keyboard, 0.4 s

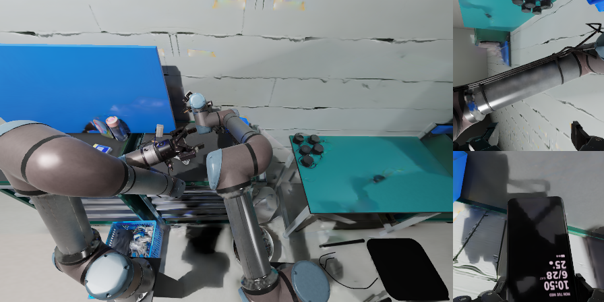R -139 759 946, -6 70 71, -96 17 -24, 78. L -90 549 510, 90 -11 42, -42 0 91, 87. Camera 904, 2 78 62, 100 -2 0

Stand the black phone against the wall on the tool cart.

R> a5 f8 i5 e5 j6 x41
